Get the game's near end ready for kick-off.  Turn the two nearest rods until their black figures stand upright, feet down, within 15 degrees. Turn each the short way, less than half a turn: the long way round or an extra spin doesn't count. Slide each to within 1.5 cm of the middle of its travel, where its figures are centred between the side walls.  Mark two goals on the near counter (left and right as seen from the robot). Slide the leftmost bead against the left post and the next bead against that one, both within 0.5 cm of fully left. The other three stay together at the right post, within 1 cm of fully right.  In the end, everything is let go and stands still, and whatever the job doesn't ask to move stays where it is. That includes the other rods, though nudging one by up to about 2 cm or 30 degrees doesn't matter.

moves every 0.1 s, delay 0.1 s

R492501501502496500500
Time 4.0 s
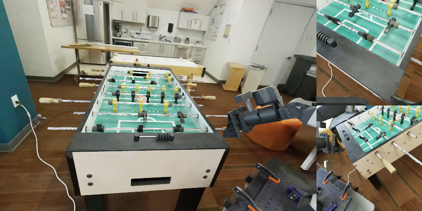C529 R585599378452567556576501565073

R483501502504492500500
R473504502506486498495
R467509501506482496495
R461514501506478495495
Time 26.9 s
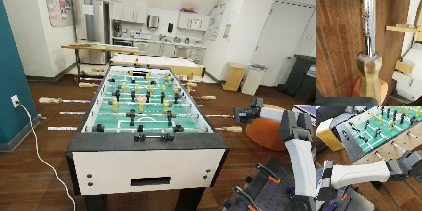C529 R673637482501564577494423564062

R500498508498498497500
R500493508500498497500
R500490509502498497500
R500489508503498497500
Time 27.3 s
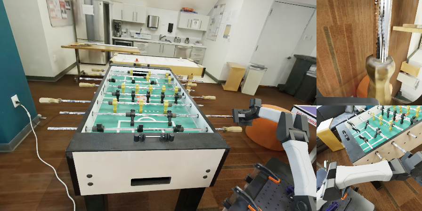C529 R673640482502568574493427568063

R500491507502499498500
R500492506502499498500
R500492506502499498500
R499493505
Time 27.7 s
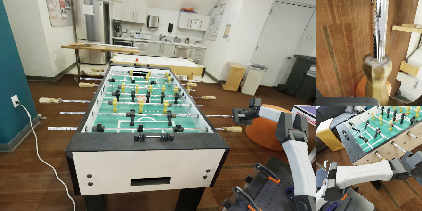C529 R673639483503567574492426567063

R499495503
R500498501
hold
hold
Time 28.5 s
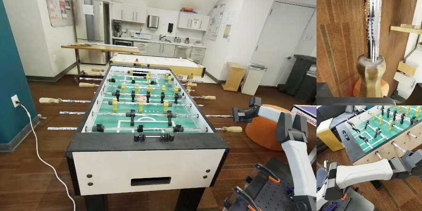C529 R673637484503566575491426566040

R500500500500500501488
R500500500501500501489
R500499500501500501489
R500499500503500501490
R499499501505500501490
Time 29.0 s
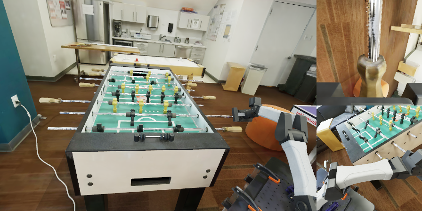C529 R673637484503566575491426566031

R497499500510499502490
R489498499513497504490
R481498497516495506490
R477498497519495506490
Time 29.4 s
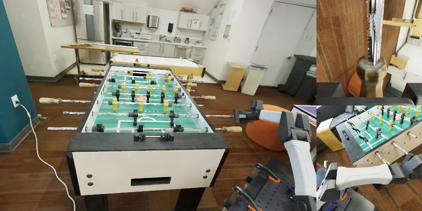C529 R678637485507555583492417556030

R475498496520495506490
R474498495520494506490
R473498494519494506490
R475498494520493505490
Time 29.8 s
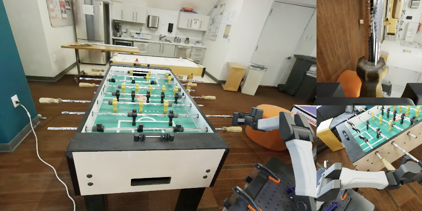C529 R675636485506530595495405530030

R482498494520494505490
R484498495521494504490
R486498495516494503490
R488499495512494503490
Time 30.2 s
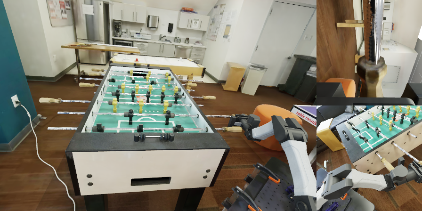C529 R670635485504504600499400504030

R490500496506495502490
R492500496503495501490
R495500496501496501490
R495500496501496500490
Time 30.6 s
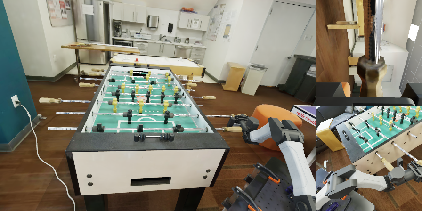C529 R669635485503496600500400496030

R495500496501496500490
R495500496501496500490
R495500496501496500490
R495500496500496500490
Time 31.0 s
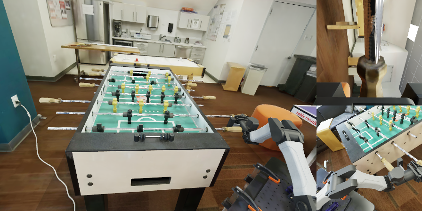C529 R668635485503496600500400496030

R496500496500496501534
R496500496500496501534
R496502496500496500525
R499501497
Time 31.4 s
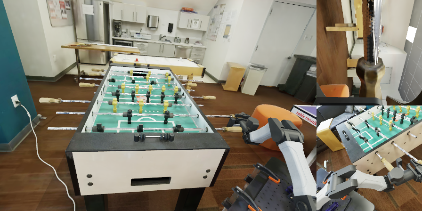C529 R667635485500495600500400495062

R501498498
R503496499
R503495499
R502493500
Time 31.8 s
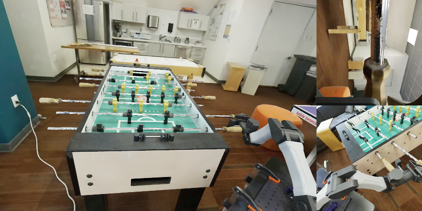C529 R667636484498496600501400496064

R501494500
R501486500497501501511
R501479499493502501511
R501468500489502501506
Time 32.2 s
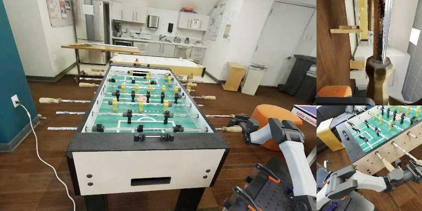C529 R667638484498501600501400501072

R501456501488502500500
R500460502487503500500
R500468504486503499500
R501475506485502498500
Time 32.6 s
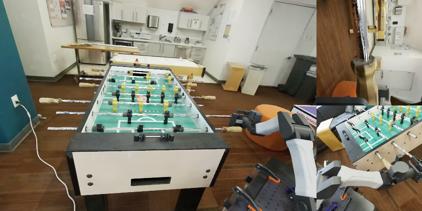C529 R667634482498524597504403524075

R501474505485501498500
R501466503487498497500
R501457502489496496500
R501448498489493496500
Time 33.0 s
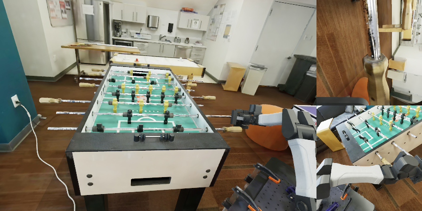C529 R667638479498552585505415552075

R501445495489492496500
R499439489490491497500
R496437484490491497500
R490439475489491497500
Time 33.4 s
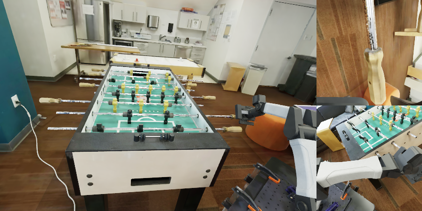C529 R667631472493573568501432573075

R485442470490491497500
R478453461489492496500
R472461456488492496500
R465476453487493496500
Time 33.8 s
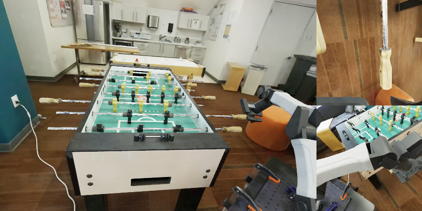C529 R664621456489586549497450587075

R460488454487493496500
R456507459485494496500
R455523464482496496500
R459535479484498496500
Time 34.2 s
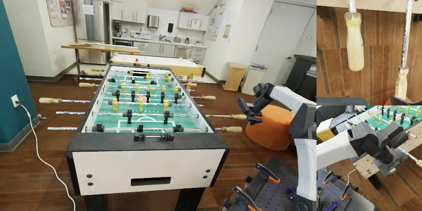C529 R650619441486593533488466593075

R464541489486499497500
R475545497488501497500
R483550499488502497500
R491541500492502497500
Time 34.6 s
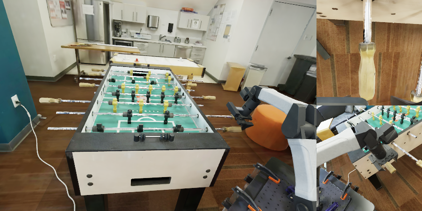C529 R638628438486597521485477596075

R495531502495501497500
R496523502497501497488
R496524501496500497488
R497523499496500497500
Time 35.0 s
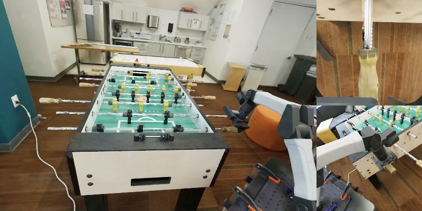C529 R637633439486597520487478597062

R497522498495499497500
R498519497495500497500
R498517498496499497500
R498516498496499497500
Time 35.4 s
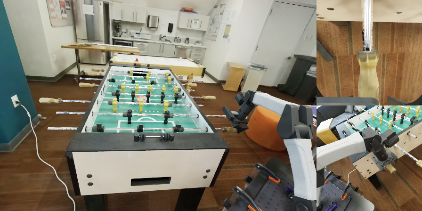C529 R636634439486597519487479597063

R498516498496499497500
R498514498496499497500
R499509499
hold
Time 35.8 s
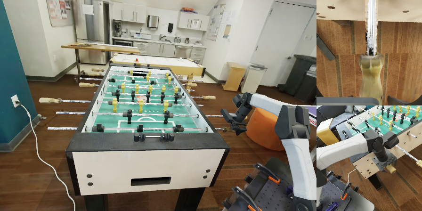C529 R636639438488598515486483597063

R501496502
R500495502
R500495502
R500495503
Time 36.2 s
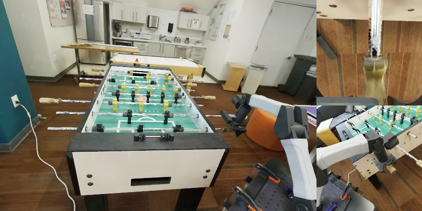C529 R636640438489598514485484598063

R500495503
R500496502
R500498501
hold
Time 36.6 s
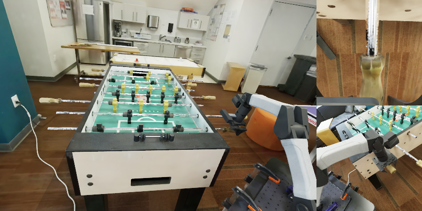C529 R636639438489598515485483598063

hold
R500499500501500501460
R500500500501500501460
R499500499500500501471
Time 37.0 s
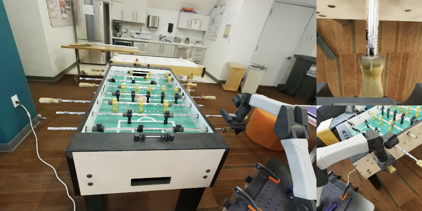C529 R636639438489598515486483598041

R499500499500500500486
R499500500501500500486
R500500500501500500486
R501499501503500501490
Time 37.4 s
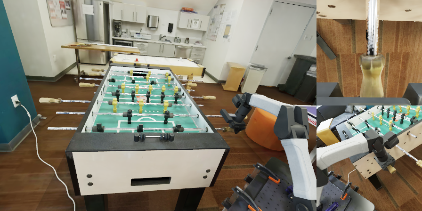C529 R636639438489598515486483598033

R502499502505500501490
R503499503509500501490
R504498503512500502490
R507498504516500502490
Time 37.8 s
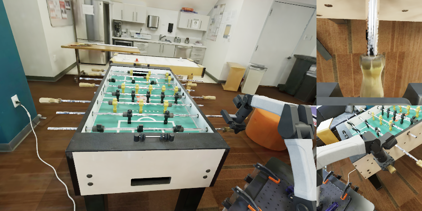C529 R636639439489597522486476596033

R510497505519500503490
R512496505521500503490
R513496505521499504490
R513496504521499504490
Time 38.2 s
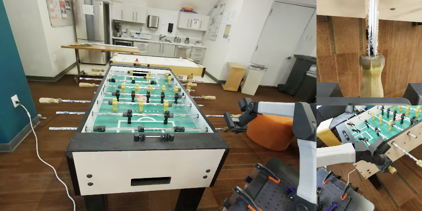C529 R638638440486589544487455588033

R513495504521499504490
R512495503521499504490
R511495502521499504490
R510494502521499504490
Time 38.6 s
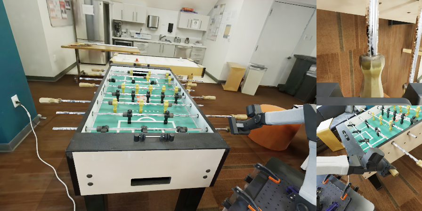C529 R642638442483573566490432573033

R510494501521499504490
R510494500520499504490
R510494499520499504490
R511495499520499503490
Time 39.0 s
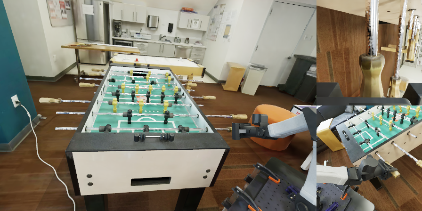C529 R644637443480552583493415552033

R514495498520500503490
R517495498520500503490
R518496497520501503490
R517497497516501502490
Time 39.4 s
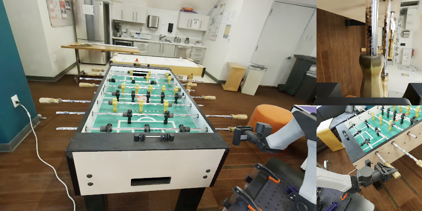C529 R645636444476528593496404528033

R516497496512501502490
R514498496507502501531
R512498496503502501531
R511500497500502501524
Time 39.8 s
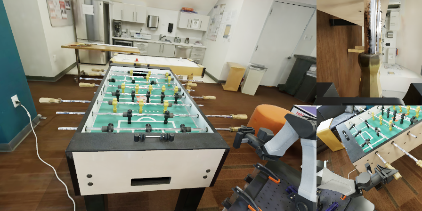C529 R648634444476513596498401513050

R505504498
R503504498
R503504498
R503503498
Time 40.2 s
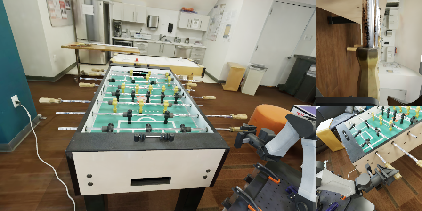C529 R649634444477513596498401513064

R503499498495501500511
R502495498492500499511
R501484497488500497506
R502473498487500496500
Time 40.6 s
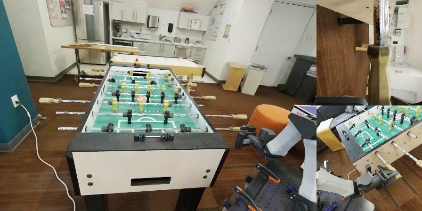C529 R650639442477526594499403526075

R502468501488500494500
R503468506489499494500
R503470510488499493500
R503471513488499493500
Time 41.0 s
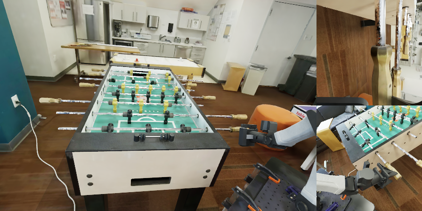C529 R650639437477550583497414551075

R502472515488499493500
R501472515488499492500
R501474516488499492500
R500477517487498492500
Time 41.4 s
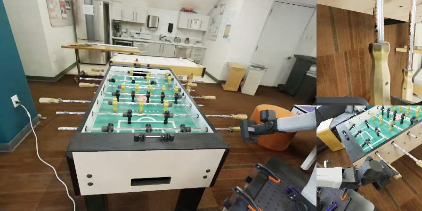C529 R651636436479570568495430571075

R499486516485498493500
R498495514483498493500
R498498514482498493500
R498497515483498493500
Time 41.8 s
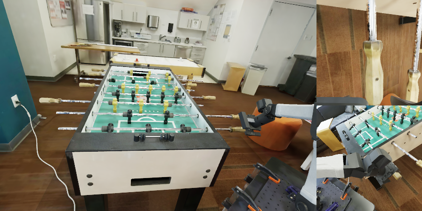C529 R652632436482585549492449586075

R498501517485497494500
R498506517487497494500
R498511515489497495500
R497509513494497495500
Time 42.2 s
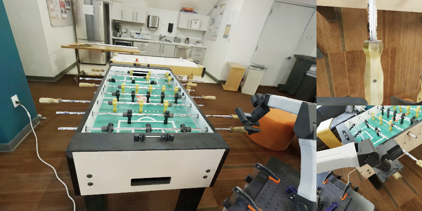C529 R652633438485594529490469595075

R497508512497497496488
R496507510498497497488
R496508509497497497500
R496511508496497497500
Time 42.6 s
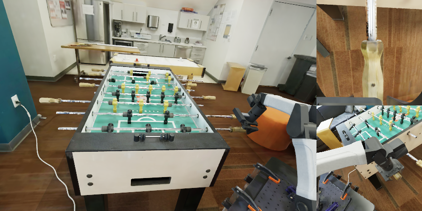C529 R652635439486596523489475596062

R495512508496497497500
R495509508498497498500
R496506508500497498500
R496503507501498498500
